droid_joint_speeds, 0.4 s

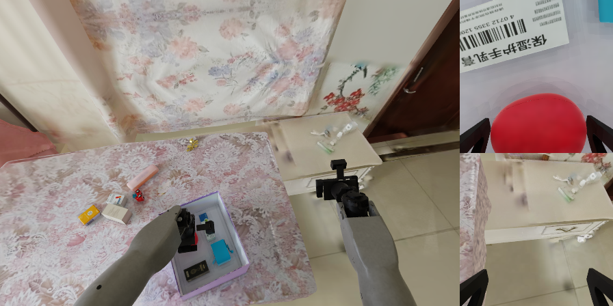R joints 7 -9 0 97 1 -40 1, 587 -295 196, 77 -9 -64, 2 -99 16, 89. L joints 3 32 -34 -84 -47 33 66, 423 238 28, 1 0 -100, -99 -16 -1, 86. Torso joints -65. Base. Camera 158 61 936, 60 2 -80, 2 -100 -2

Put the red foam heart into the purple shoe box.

[0.00, 0.00, 0.00, 0.00, 0.00, 0.00, 0.00, 0.01, -0.01, -0.03, 0.05, 0.00, -0.05, 0.00, 0.00, 0.02, 0.000, 0.000, 0.000, 0.000]
